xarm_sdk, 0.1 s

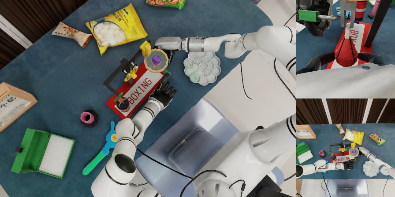R 463 -98 85, -27 83 -48, 94 34 6, 43, tips 0 96 124, -12 134 148, -18 69 92, -34 75 80, -51 77 69. L 396 -92 148, 48 -81 33, 7 -34 -94, 13, tips -3 100 113, 16 116 144, 20 69 88, 37 74 78, 53 77 69. Camera 256 158 1052, 13 -14 -98, -69 -73 1
right.set_servo_cartesian([462.8, -98.0, 84.5, 173.2, -61.1, 116.0])
right.set_gripper_position(348)
right.move_thumb(0.2, 96.2, 123.8)
right.move_index(-12.5, 134.1, 147.8)
right.move_middle(-17.9, 69.4, 92.4)
right.move_ring(-34.3, 74.7, 80.4)
right.move_little(-50.5, 76.9, 69.1)
left.set_servo_cartesian([395.7, -92.5, 147.6, -70.6, -6.0, -151.4])
left.set_gripper_position(106)
left.move_thumb(-2.7, 100.4, 112.8)
left.move_index(16.4, 115.6, 143.6)
left.move_middle(20.5, 68.7, 87.6)
left.move_ring(37.1, 74.0, 77.9)
left.move_little(53.1, 77.5, 69.2)

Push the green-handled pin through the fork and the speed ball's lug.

right.set_servo_cartesian([464.4, -97.3, 91.3, 172.7, -61.3, 116.4])
right.set_gripper_position(0)
right.move_thumb(0.2, 95.9, 124.2)
right.move_index(-12.5, 133.7, 147.8)
left.set_servo_cartesian([399.2, -91.4, 148.5, -70.5, -6.2, -150.8])
left.set_gripper_position(0)
left.move_thumb(-2.6, 100.2, 113.1)
